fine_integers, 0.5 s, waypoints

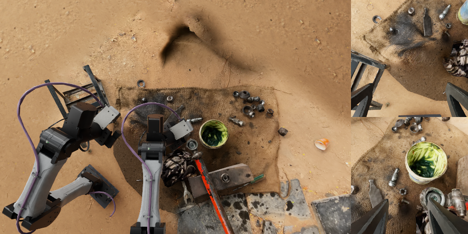R 441 15 267, 67 -25 -70, -34 -94 1, 46. L 271 238 349, 48 -1 -88, -3 -100 0, 90. Camera 301 -58 1100, 20 16 -97, 63 -77 0
44080,1533,26702,27292,-4760,11404,4612,27064,23809,34885,30407,-429,7711,8960

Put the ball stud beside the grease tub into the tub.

50279,5677,15799,25148,-7236,12872,4510,27061,23807,34884,30407,-429,7709,8960
